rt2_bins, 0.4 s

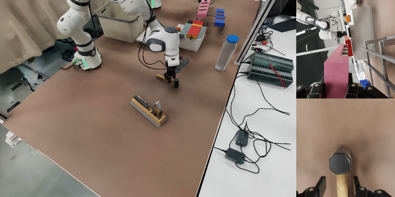R 620 -425 41, 12 -2 -99, -19 -98 0, 49. L 548 474 169, 15 -99 -5, 17 8 -98, 33. Camera 862 -1147 851, -31 50 -81, 88 48 -3

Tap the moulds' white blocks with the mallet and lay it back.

0 129 128 121 128 128 128 113 108 114 159 150 76 111 255
